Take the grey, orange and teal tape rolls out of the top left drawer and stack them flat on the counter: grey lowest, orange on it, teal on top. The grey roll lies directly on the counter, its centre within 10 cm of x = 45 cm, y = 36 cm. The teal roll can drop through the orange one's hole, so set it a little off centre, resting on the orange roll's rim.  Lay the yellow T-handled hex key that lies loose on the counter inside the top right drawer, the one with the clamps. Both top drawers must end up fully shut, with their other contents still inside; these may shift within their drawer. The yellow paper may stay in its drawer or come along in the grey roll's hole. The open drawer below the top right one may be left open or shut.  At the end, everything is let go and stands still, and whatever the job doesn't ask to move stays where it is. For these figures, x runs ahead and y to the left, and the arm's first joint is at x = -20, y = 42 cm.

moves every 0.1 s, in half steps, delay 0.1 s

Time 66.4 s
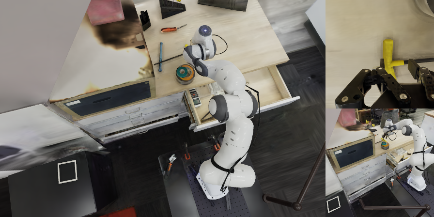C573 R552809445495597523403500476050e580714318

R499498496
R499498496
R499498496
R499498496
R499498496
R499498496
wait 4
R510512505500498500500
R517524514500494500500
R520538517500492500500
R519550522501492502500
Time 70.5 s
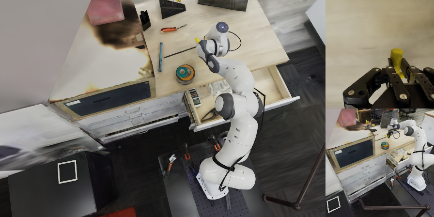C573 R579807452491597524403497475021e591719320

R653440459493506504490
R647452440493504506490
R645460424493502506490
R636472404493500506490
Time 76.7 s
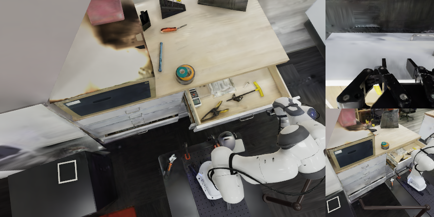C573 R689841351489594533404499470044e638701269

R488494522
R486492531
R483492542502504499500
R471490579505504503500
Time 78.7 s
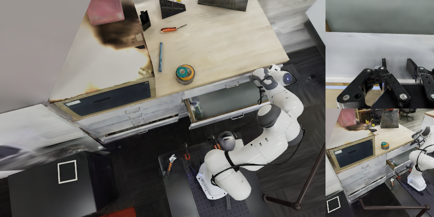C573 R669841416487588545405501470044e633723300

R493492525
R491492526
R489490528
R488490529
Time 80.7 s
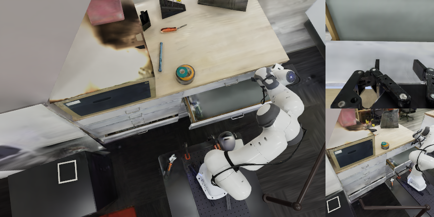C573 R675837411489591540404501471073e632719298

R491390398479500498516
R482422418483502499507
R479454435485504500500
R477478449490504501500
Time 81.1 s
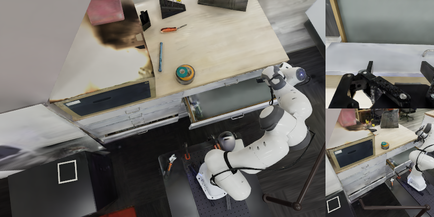C573 R677824403490593535405501470089e629709293

R479492456490504503500
R481492462492504502500
R484488465492504502500
R487486468494502500500
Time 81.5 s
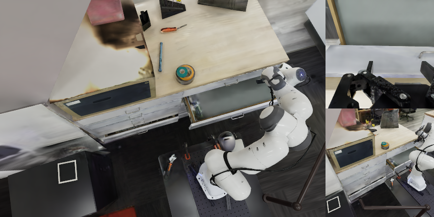C573 R676824401490593534404500471089e628706292

R486488475
R489494482
R491500492
R496504499
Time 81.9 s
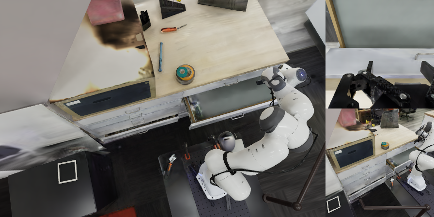C573 R674822397490594532404500471089e627703291

R501506504
R502504506
R504504507
R504502507
R504502507
R504502507
R504502507
R504502507
R504502507
R504502507
R504504507
R502504506
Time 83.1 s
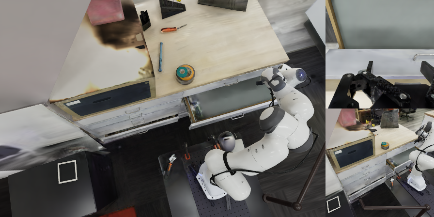C573 R674822397490594532404500471089e627703291

R501504504
hold
hold
hold
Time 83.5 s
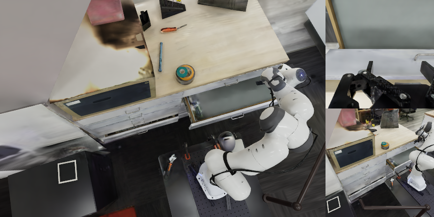C573 R674823398490594532404500471089e627704291

hold
hold
hold
hold
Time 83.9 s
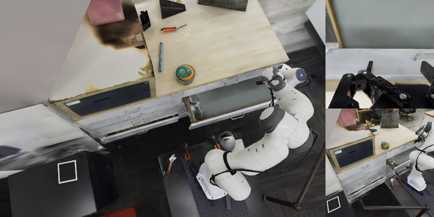C573 R674823398490594532404500471089e627704291

hold
hold
hold
hold
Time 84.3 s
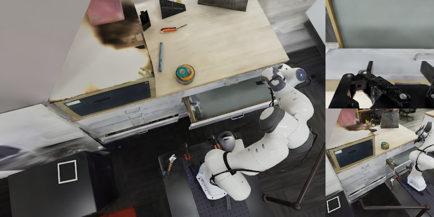C573 R674823398490594532404500471089e627704291

hold
hold
hold
hold
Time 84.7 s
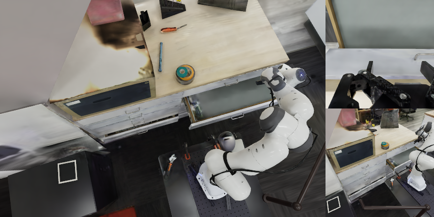C573 R674823398490594532404500471089e627704291

done
